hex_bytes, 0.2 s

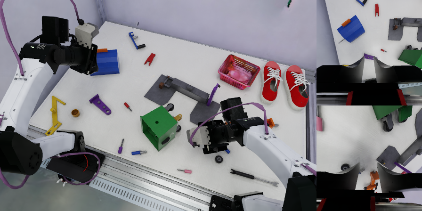R 200 750 323, -43 87 23, -16 -32 93, 58. L -233 581 529, 35 68 64, 88 0 -48, 30. Camera 800, 1 85 53, 100 -1 0

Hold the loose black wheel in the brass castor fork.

8026DF77D94C6D482F563800800800800800800A9B
